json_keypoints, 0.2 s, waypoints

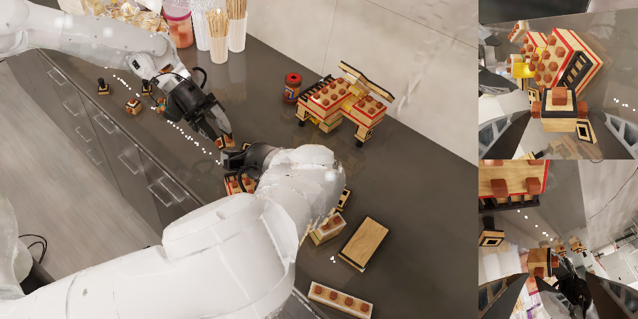R 494 -40 145, 5 85 -53, -90 27 35, 54. L 525 29 113, 14 -79 -60, -11 59 -80, 53. Camera 133 -458 807, 42 46 -78, 74 -67 0
{"right": {"points": [488.1, -142.1, 208.3, 527.0, -50.0, 132.2, 460.5, -30.3, 158.2]}, "left": {"points": [508.2, 123.9, 184.6, 520.9, 50.6, 83.6, 528.9, 7.6, 142.2]}}

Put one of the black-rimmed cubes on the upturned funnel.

{"right": {"points": [488.9, -142.1, 209.2, 527.7, -50.6, 132.2, 460.8, -30.5, 158.6]}, "left": {"points": [496.7, 122.4, 179.4, 507.7, 31.6, 100.1, 512.8, 14.3, 127.3]}}
